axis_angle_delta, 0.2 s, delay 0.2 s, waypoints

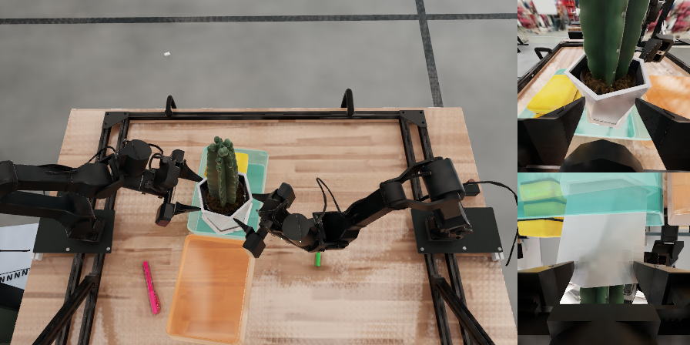R 25 43 122, 50 83 -25, -86 52 -1, 71. L 62 162 124, -7 -89 -45, -100 8 0, 72. Camera -317 -10 1010, 45 2 -90, 1 -100 -2

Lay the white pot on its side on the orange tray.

right position: 0.1 0.4 1.5; rotation: 0.97 0.23 0.00 2.2; gripper: 7.0
left position: -0.2 -0.5 1.4; rotation: -0.85 -0.29 -0.43 2.5; gripper: 7.1
